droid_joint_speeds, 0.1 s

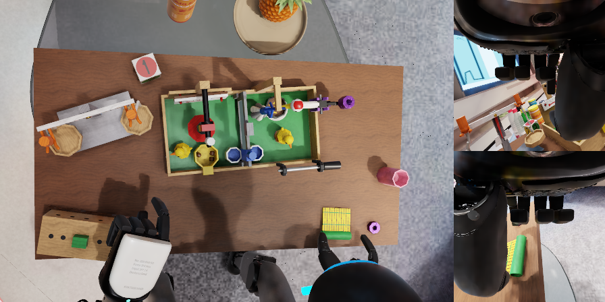R joints 21 -17 10 -34 8 23 -66, 81 -242 190, 55 -5 -83, 7 100 -1, 89, tips -31 -46 210, -32 -152 218, -11 -72 124, 12 -75 124, 33 -86 130. L joints -1 74 -48 -29 43 53 74, 180 195 316, 68 -12 -72, 60 -47 64, 32, tips 3 77 200, 4 127 207, 10 76 122, 32 81 120, 54 87 122. Camera 314 189 1016, -4 -18 -98, 3 -98 18

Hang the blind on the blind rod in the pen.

[-0.01, 0.01, 0.02, -0.03, -0.02, 0.03, -0.03, 0.08, 0.000, 0.000, 0.000, 0.000, 0.000, 0.000, 0.000, 0.000, 0.000, 0.000, 0.000, 0.000, 0.000, 0.000, 0.000, 0.00, 0.00, 0.00, 0.00, 0.00, 0.00, 0.00, 0.71, 0.000, 0.000, 0.000, 0.000, 0.000, 0.000, 0.000, 0.000, 0.000, 0.000, 0.000, 0.000, 0.000, 0.000, 0.000]
